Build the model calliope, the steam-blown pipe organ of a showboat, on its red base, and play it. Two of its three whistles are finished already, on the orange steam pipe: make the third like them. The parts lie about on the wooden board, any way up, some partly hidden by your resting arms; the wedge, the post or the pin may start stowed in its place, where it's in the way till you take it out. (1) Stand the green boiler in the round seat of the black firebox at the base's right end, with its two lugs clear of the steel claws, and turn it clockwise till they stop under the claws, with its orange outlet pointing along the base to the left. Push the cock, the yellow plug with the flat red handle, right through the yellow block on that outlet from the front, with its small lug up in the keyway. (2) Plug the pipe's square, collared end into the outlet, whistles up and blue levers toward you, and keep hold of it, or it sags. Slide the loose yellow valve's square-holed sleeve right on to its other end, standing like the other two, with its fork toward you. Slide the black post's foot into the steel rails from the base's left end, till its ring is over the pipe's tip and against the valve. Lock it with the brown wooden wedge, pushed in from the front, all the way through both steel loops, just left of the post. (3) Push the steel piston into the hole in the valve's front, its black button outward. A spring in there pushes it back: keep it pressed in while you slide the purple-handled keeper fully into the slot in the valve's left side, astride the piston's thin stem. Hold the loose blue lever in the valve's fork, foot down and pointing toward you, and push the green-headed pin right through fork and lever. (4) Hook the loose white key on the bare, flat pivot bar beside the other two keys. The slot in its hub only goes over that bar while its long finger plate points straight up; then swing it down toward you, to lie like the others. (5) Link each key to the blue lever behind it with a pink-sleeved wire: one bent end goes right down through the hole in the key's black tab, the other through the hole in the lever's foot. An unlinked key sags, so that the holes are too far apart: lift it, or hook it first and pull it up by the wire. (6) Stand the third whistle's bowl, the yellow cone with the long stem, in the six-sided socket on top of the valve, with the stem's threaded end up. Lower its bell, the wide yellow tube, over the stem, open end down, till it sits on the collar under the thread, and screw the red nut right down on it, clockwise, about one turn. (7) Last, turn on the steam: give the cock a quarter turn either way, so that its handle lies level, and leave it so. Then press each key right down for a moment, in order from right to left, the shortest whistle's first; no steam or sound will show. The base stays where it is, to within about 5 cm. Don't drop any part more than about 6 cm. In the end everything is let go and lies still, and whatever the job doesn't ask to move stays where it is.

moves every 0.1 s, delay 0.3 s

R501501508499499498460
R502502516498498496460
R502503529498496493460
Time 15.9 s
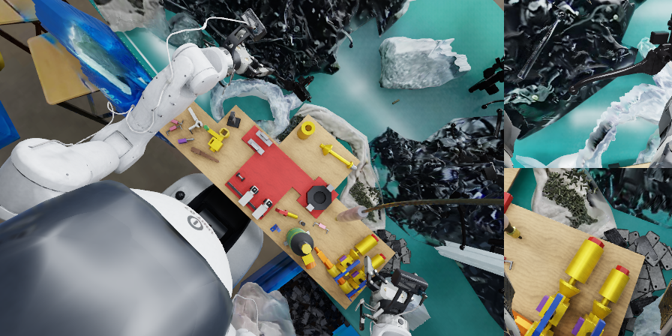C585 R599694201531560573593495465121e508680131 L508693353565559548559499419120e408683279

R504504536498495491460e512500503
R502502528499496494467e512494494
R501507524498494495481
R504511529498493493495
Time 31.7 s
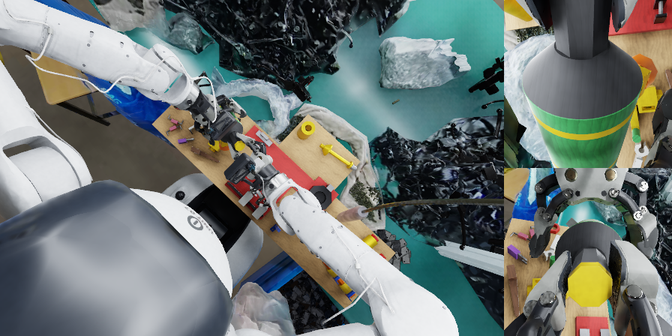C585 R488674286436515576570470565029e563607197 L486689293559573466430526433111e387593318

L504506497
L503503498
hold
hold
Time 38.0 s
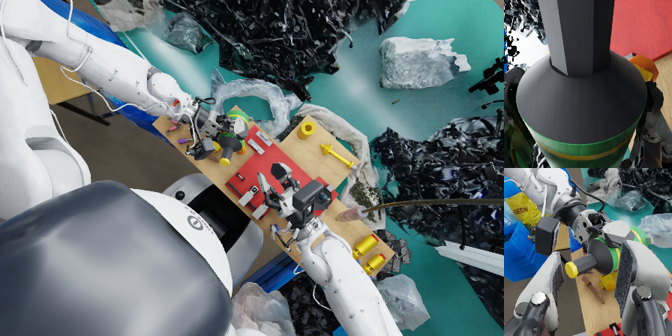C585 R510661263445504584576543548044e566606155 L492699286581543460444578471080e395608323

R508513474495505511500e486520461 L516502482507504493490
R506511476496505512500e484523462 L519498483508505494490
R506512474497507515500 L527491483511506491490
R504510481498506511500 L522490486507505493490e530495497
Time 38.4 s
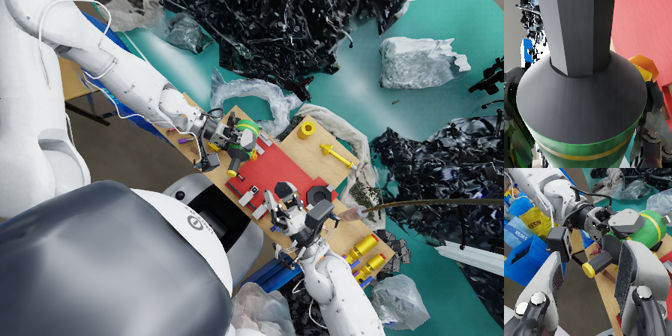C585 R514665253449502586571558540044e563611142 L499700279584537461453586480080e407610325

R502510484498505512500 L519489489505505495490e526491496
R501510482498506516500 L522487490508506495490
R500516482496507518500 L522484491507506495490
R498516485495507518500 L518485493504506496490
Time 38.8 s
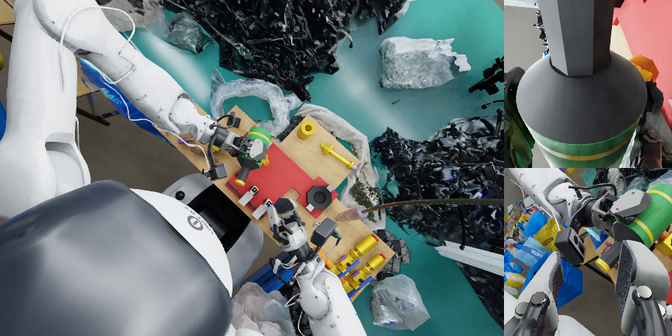C585 R515669244456497590562571533044e557619130 L507698274585534459460592493080e418610325

R496514489496506519500 L510492497502503498490
R495514491496506519500 L505496499
R495513497496506519500
R493512500496505519500
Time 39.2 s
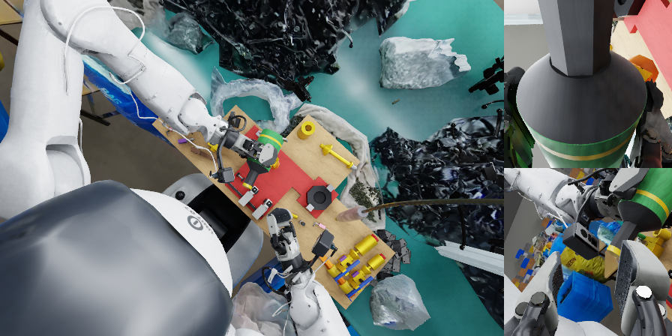C585 R514674238465491593545586525044e554623126 L514693271583533455465594503080e424607324

R493510504496505519500e474529485 Le506496498
R492511507495505518500 Le506496498
R490511512495504518500
R489510515495503519500
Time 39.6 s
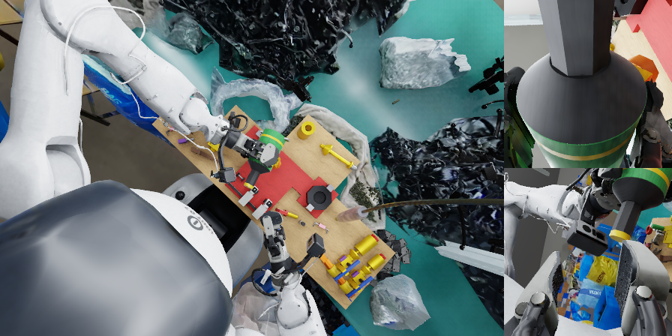C585 R511679236474488596521596517044e542636117 L515693271583533455465594504080e424607323

R489509519495502518500
R489509519495502516500
R492506514497502511500
R494505511497501508500
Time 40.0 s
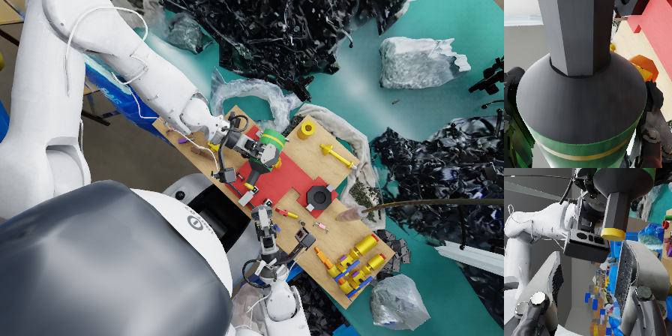C585 R507683241482491598495600509044e534647114 L515693271583533455465594504080e425606323

R496506511497500507500
R496504510498500506500
R497504508498500505500
R497503506498500504500
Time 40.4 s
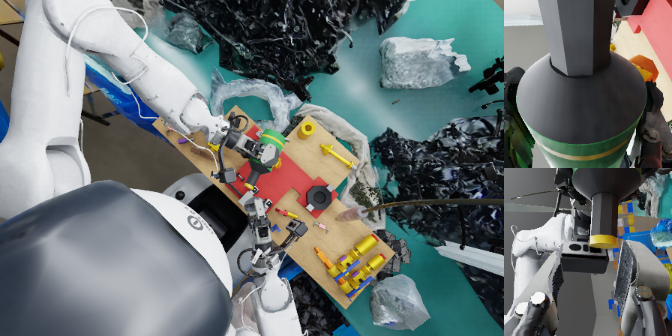C585 R503686247485493599480598504044e528655115 L515693271583533455465594504080e425606323

R498503505499500503500
R498503505499500503500
R498504505498500503500
R498503505498500503500
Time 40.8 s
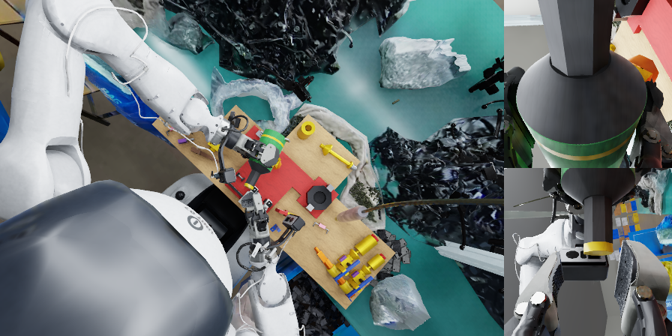C585 R502687250485494599474596501044e526659117 L515693271583533455465594504080e425606323

R498502504
R499501502e494504500
hold
R501502500
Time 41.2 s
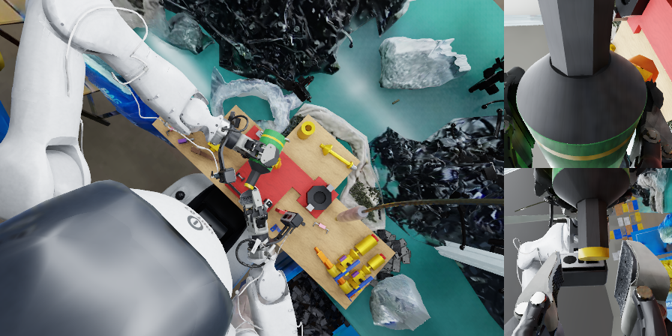C585 R501688252485496599470595500044e525661117 L515693271583533455465594504080e425606323

R501502499
R501502499
R500502499
hold
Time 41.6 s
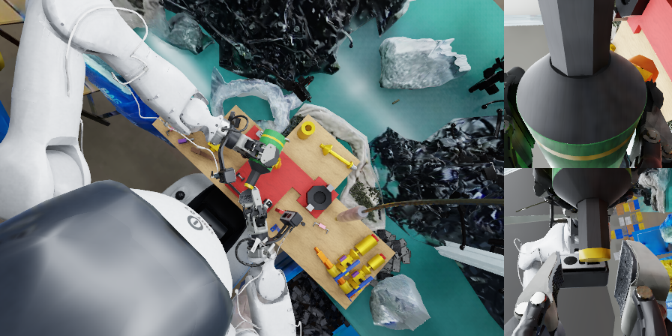C585 R501688252485496599469595500044e524662118 L515693271583533455465594504080e425606323

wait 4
R500502508502500500500
R500502514503499499500
R500501513
R499500511502500500500
R498499510
R498499509
R499499505
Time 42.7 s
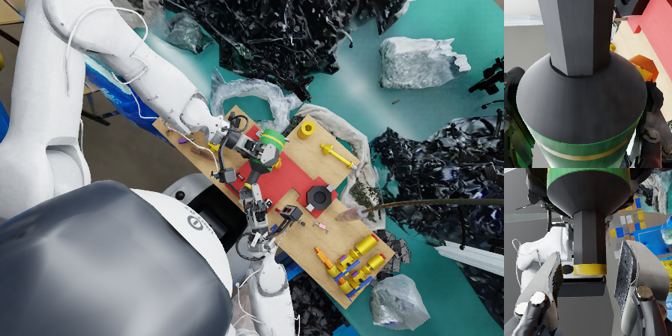C585 R501688256485493599470595502044e522666120 L515693271583533455465594504080e425606323

R499500504
R499500505
R499500507
R499500507
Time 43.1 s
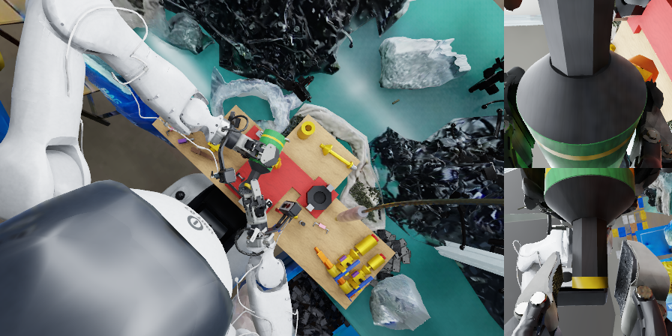C585 R500688259485492599470595503044e520669122 L515693271583533455465594504080e425606323

R500499505
R500499502
hold
hold
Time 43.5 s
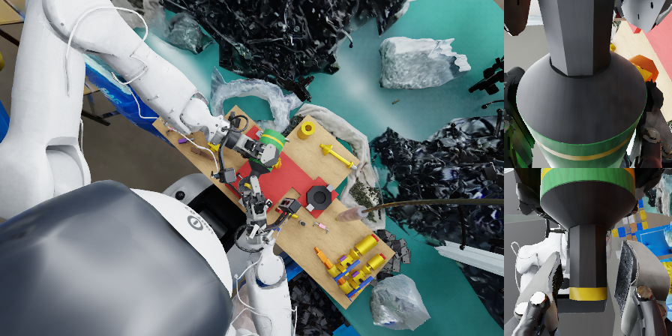C585 R500688261485492599470595503044e520670124 L515693271583533455465594504080e425606323

hold
R500500501500500500460
R500500501500500500460
R500500500500500500468
R500500500500500500472
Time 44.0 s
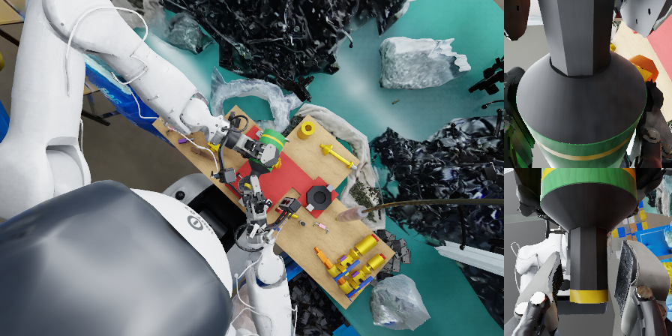C585 R500688262485492599470595503038e520671124 L515693271583533455465594504080e425606323

R500500500500500500472
R500500500500500500472
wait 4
L500500500500500500514
L500500500500500500512
L500501500500500500510
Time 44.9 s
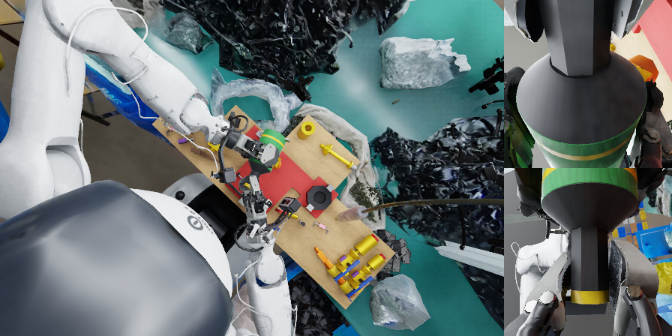C585 R500688262485492599470595503029e520671124 L515693271583533455465594504080e425606323

hold
hold
hold
hold
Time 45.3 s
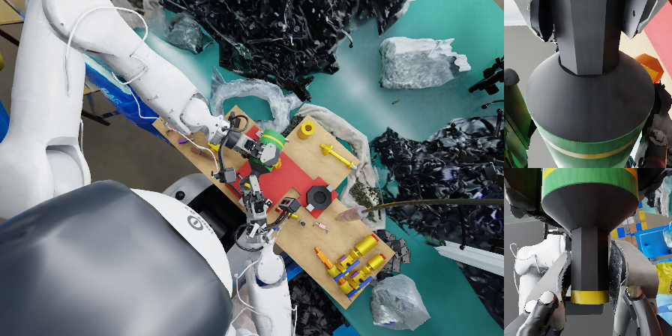C585 R500688262485493599470595502029e520671124 L515692271583532455466594504090e425606323

L495499503
L491497505
L489497506
L493499504
L494499503
L494498503
L493498504
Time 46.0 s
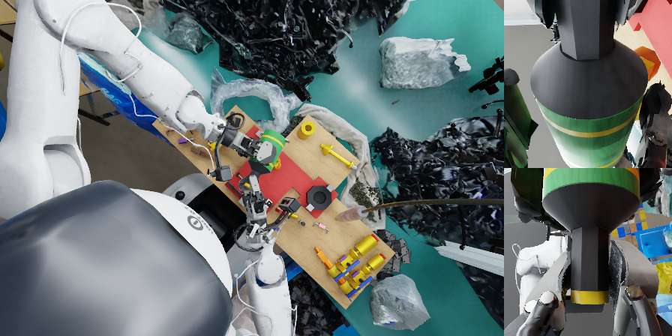C585 R500688262485492599470595503029e520671124 L512691272583532455466594504090e423604323

L493498504
L492498504
L495499503
L498500502
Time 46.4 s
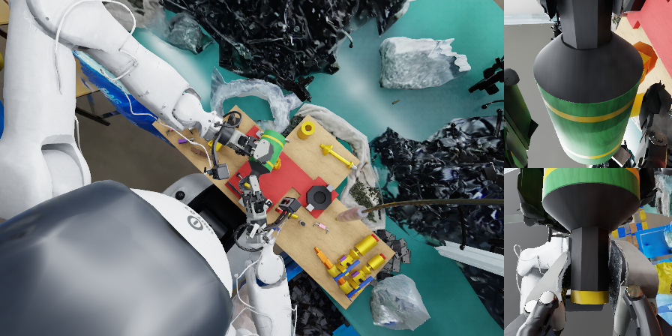C585 R500688262485492599470595503029e520671124 L510691273583532455466594504090e421603324

hold
hold
hold
hold
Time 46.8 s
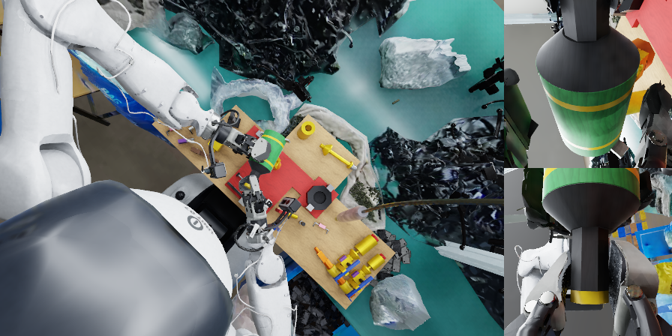C585 R500688262485492599470595503029e520670124 L509690274583532455466594504090e419603324

R504501495499499497490 L499501501500500500509
R508502491499498494490 L499501500500500500509
R513504485498497491490 L499501500500500500506
R516505480498495488490
R519505476498493485490 L501499500498500502500
R521505473497492483490 L502498500496501504500
R520504474497491482490 L504495502494502506500
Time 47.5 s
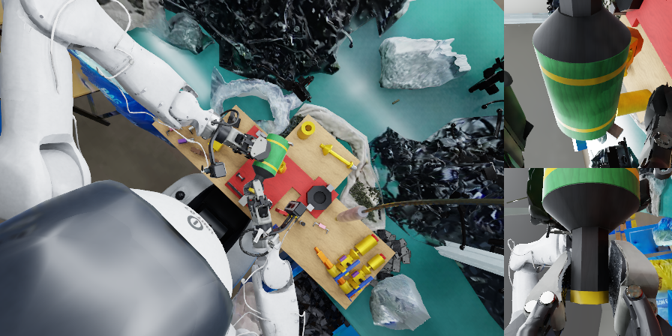C585 R503689257480495598479598501029e525665121 L509690274583532455466594504099e419603324

R519503475498489483490 L505495503492503508500
R516503478498488483490 L504494504488502509500
R517504479497489483490 L503494504486501510500
R515503481498489483490 L501496505485501510500
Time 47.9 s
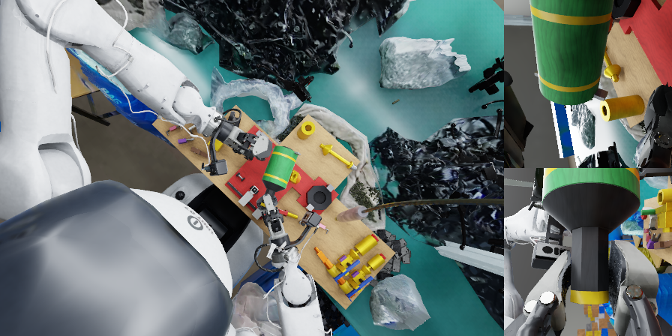C585 R511689247468503595503600498029e538649118 L509690274579535450458591497099e418602324

R514502482498488484490e525455515 L500497505484500509500
R513501484498488484490 L500499505484499510500
R513500486498488483490 L500500504484499510500
R511499488499488484490e518455524 L500499504484499509500
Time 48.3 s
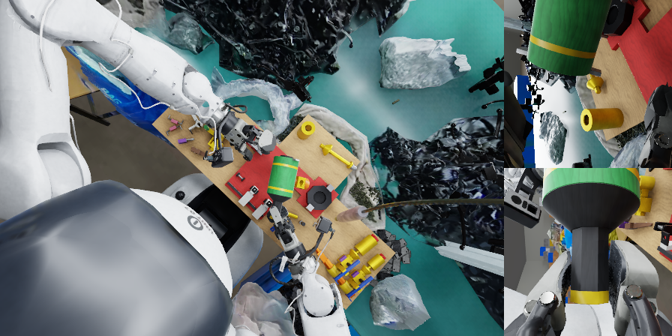C585 R516689239454513588525597499029e549632121 L509688275573535441445581480099e417602324

R511498489499487485490e515457525 L499500504484498510500
R507499489498486485490 L499500503484498511500
R508498489499487485490 L500500503484498511500e510502499
R509495493500488485490 L501500503485497510500e512501499
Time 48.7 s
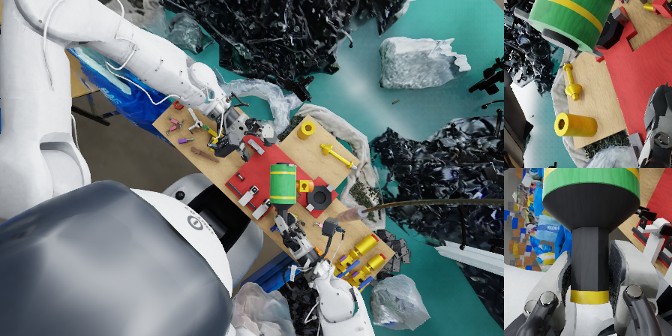C585 R520688233443526578546589504029e555615128 L509687276569530434435565461099e417605324

R508496494499488485490 L499502503485498511500
R507494496500487485490e496486501 L499502502485498512500
R507492497500487485490e496489499 L501502502485497512500
R507491500501488485490 L502500501485497511500
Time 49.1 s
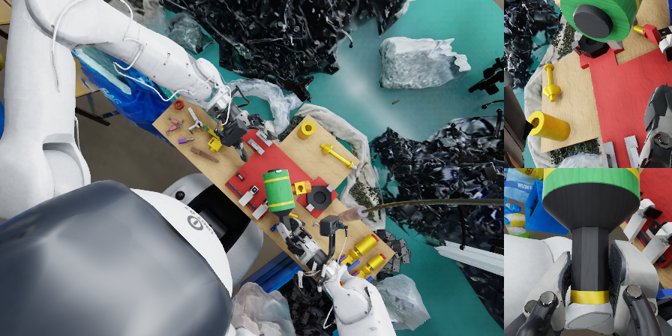C585 R521687229435540565561578514029e557604134 L509686278567525430428543446099e419606324

R507492500501488484490 L502500502485497512500e513500498
R506492500500488485490 L503500502486497512500e515497497
R506492501500488485490 L502502502487497513500
R506492503500487485490e498489505 L503501501487497513500
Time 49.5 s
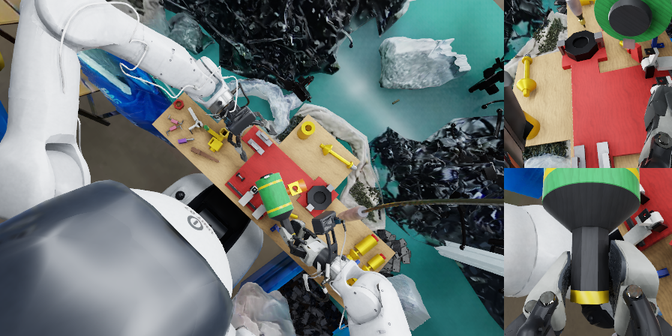C585 R523684227433554551572564527029e556598135 L509686279567520428426517435099e421608324

R506492503500487485490e498490505 L503501501487497513500
R507491505501488485490 L504501501487496513500
R507492505500488484490 L505502501487495514500e513497496
R507491506500488484490 L505502500487495514500e516494495
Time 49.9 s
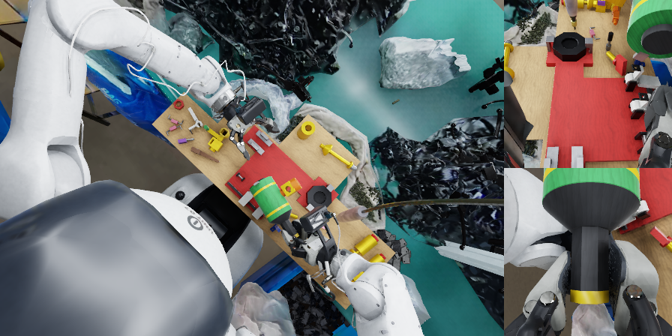C585 R524681226437568538577548541029e555592138 L510686279567518428428490431099e425608323

R507492506500488485490 L505502500488496514500
R508493507500489485490 L507503500489495514500
R509493507500489484490e497486513 L508502500489495514500
R509493508500488484490e497487514 L508502498489495514500
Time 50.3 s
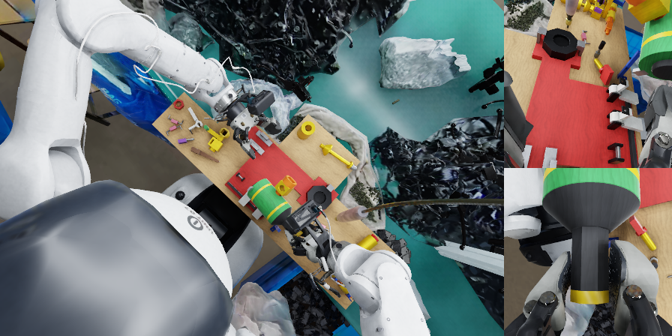C585 R526678227448581526577532556029e554585143 L513686280569517430439462431099e430607322

R509493510500488485490 L509503498489494514500
R511494510500489485490 L510504497490493515500
R512494510500489484490 L511505497490493515500
R513495511500489484490 L513506496491492514500
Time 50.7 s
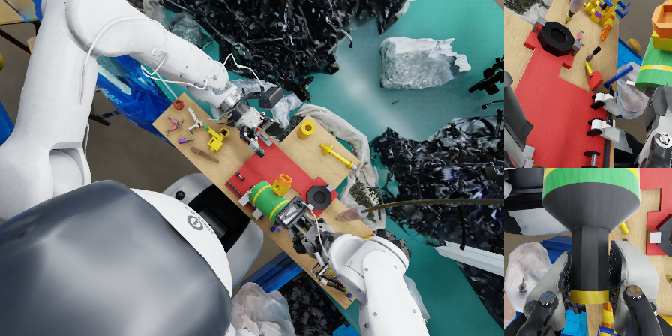C585 R529676228463591517571516569029e552579149 L517686281572519433455440434099e435604320

R513496512500488484490 L514508496492491514500e509497495
R515497512500488485490 L515510494492491514500e503501499
R516497513500488485490 L518509494491489512500
R517498514500489485490 L520514490492488511500
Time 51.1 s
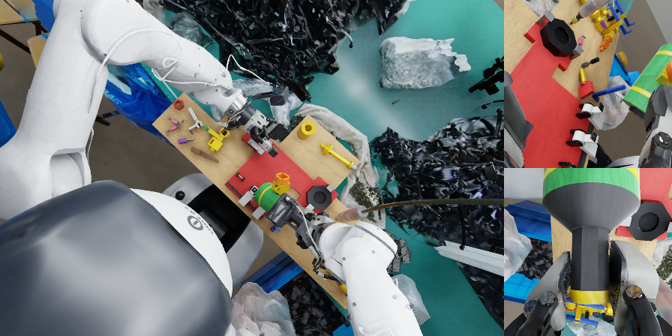C585 R533674231482598511560502580029e550573156 L523689281576526440478424439099e442601316

R517499514500488485490 L522518488492488511500e507512499
R517501513500488487490e502500514 L523522486493488510500e507520500
R516502512501489488490e504503512 L525522488493487507500
R511501510501493492490 L518517488495491504500
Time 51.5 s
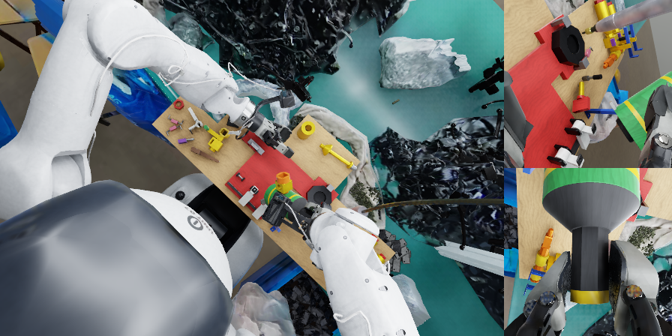C585 R539673235502600508543492590029e548569163 L531694280580534451503415447099e445602314

R511502509501492491490 L517520488495492503500
R515504511501489488490 L521524489495490503500
R510503508501492492490 L514518489496494502500
R509504508500491493490 L510513490497497501500e516510488
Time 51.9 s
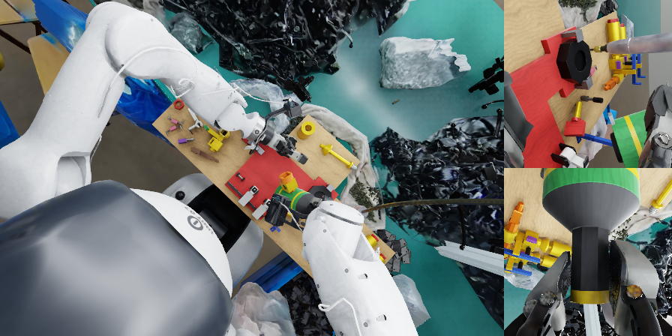C585 R544674238517598509527487595029e548569168 L539702276584538462519412456099e449609313

R514506510500488490490 L511513493498496500500e518509486
R515508510500486488490 L506510493
R514509509500486488490 L500505497
R513510509499485489490
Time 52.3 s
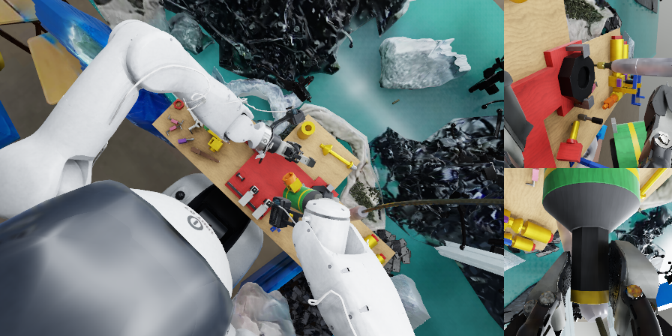C585 R549676241529595512509485598029e549570171 L546709274587538468525411462099e454615310

R513512508499485489490 Le507496494
R512513506499485489490 Le508495493
R510513505498485490490
R506508503499492494490
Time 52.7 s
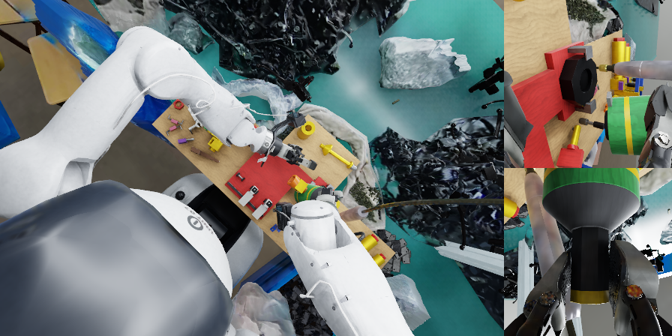C585 R554679244542589519484486598029e550572176 L546710273587538469526411463099e456617308

R505508502499493495490
R507507504499491494490
R507508503498491494490e497500511
R504506502499495497490e496497509 Le505497496
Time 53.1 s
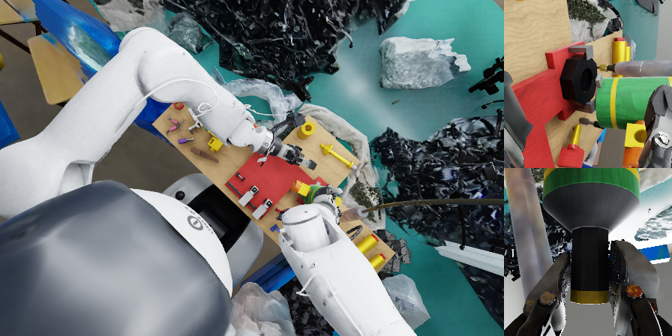C585 R557683246548584525466492594029e552574180 L546711272587538469526411463099e458616306

R503504502499496497490 Le505497495
R504504503499494497490
R505505503499493496490
R504505501499496497490
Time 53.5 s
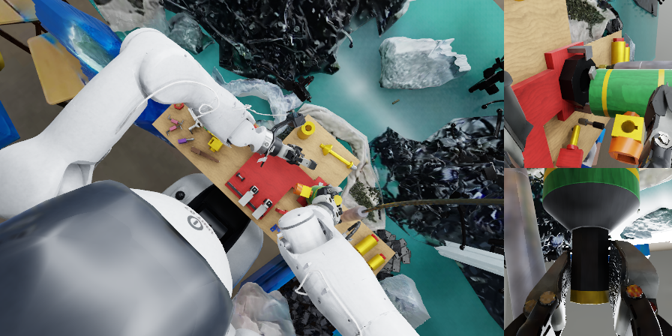C585 R559686246551581529455497589029e551574183 L546710272587538469526411463099e459615305

R503504501499496497490
R504504503499495497490
R503503502500497498490
R502501501
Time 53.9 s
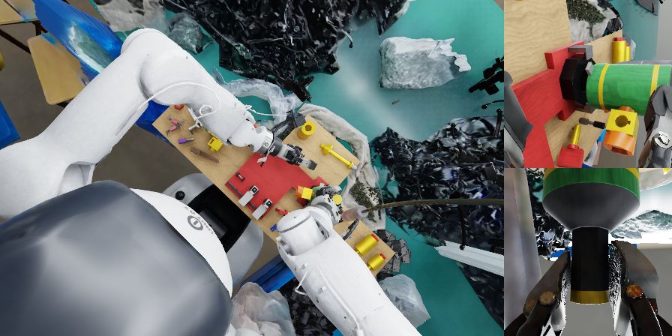C585 R559687247552579531448501585029e551575185 L546710272587538469526411463099e459615305

R502500502
R503500502
R503499503
R503499503
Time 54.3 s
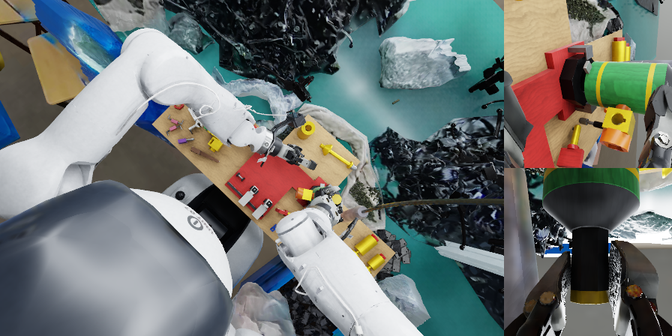C585 R559688247553579533444503583029e551575186 L546710272587538469526411463099e459615305

R502499503
R503499503
R503499503
R503499503
R503499503
R503499503
R502499502
hold
